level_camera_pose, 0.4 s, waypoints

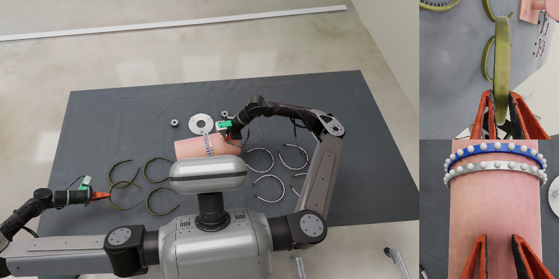R 50 987 556, -48 87 -8, -21 -2 98, 21. L -466 1071 315, 80 56 21, 54 -83 12, 13. Camera 1200, -2 88 48, 100 2 0
R513747389452587492479498598021 L383768329580556521554417512013

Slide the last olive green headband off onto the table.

R513749389453588490478499598022 L376786323586546523544411512000
